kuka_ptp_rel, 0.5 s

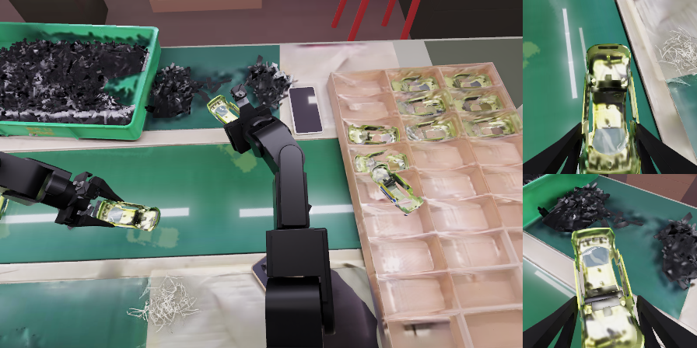R joints -43 9 5 -53 -14 32 46, 668 -171 94, 68 39 -62, 51 -86 1, 58. L joints 68 -33 -84 66 44 -66 -13, 457 102 88, -15 -66 -74, -98 22 0, 52. Camera 223 -202 748, 42 -2 -91, -5 -100 0

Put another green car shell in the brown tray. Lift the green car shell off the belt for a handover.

R: PTP_REL {A1 1.29, A2 0.77, A3 -1.32, A4 -3.32, A5 -2.01, A6 0.68, A7 3.45}
R: GRIP(18.0)
L: PTP_REL {A1 0.88, A2 -1.39, A3 -0.92, A4 2.62, A5 5.37, A6 3.08, A7 -4.62}
L: GRIP(10.4)
